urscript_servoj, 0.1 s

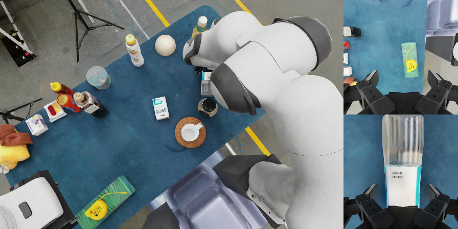R joints 5 59 -18 -106 42 148 127, 513 -397 35, -14 10 -99, 60 80 -1, 85. L joints 0 -41 0 -153 0 112 44, 331 252 514, 1 -1 -100, -100 -2 -1, 85. Camera 276 -6 985, 17 -12 -98, -57 -82 0
servoj([0.0808, 1.0372, -0.3176, -1.8505, 0.7292, 2.5869, 2.2184]) # right
rq_move(1) # right
servoj([0.0062, -0.7182, 0.0085, -2.6697, -0.0022, 1.9573, 0.7751]) # left
rq_move(0) # left

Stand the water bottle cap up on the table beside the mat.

servoj([0.0804, 1.0386, -0.3181, -1.8464, 0.7294, 2.5833, 2.2182]) # right
rq_move(0) # right
